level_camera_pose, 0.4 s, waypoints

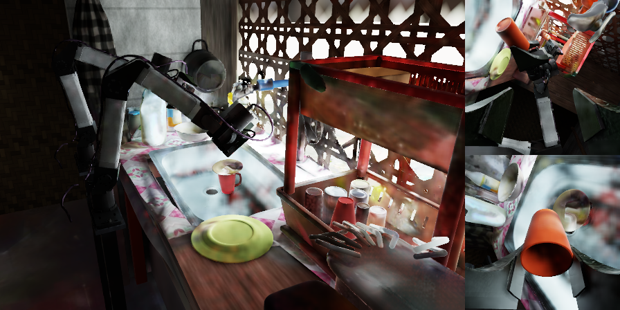R -31 412 1154, 13 33 94, 65 68 -33, 54. L -151 289 1282, 86 32 -38, 41 -89 18, 86. Camera 550, 0 37 93, 100 0 0
R492603539513533594565568467054 L462572571586532462541411518086

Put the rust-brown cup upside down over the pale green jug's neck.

R485586549514506599563577487014 L464572571588532464540410518087
